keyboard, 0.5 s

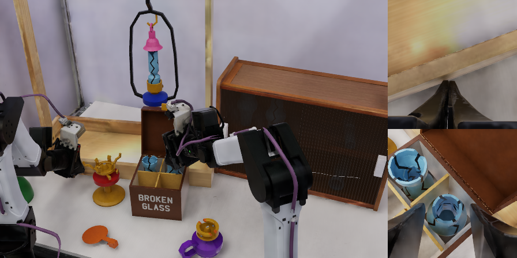R -55 734 972, -58 42 69, 75 -3 66, 45. L -343 845 1057, 43 48 76, 87 0 -49, 0. Camera 884, 0 55 83, 100 0 0

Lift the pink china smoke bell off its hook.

R> d43 r19 w10 i3 e18 l2 x1 L> a1 w16
